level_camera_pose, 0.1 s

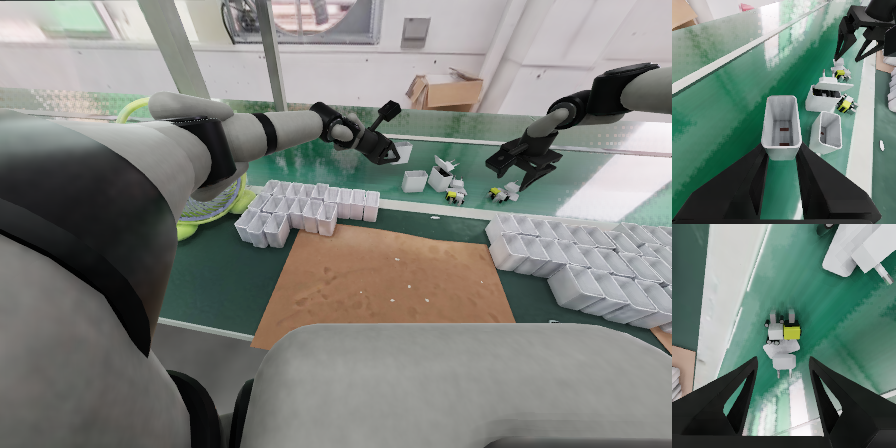R 466 324 478, 14 99 6, -36 -1 93, 62. L 163 300 569, 82 51 26, 34 -6 -94, 30. Base. Camera 375, 0 71 70, 100 0 0
R616581369514599506464499593062 L541575392582551526534494406030 B500500500

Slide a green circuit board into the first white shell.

R616583369513599505463500593062 L541575392582551526534494406000
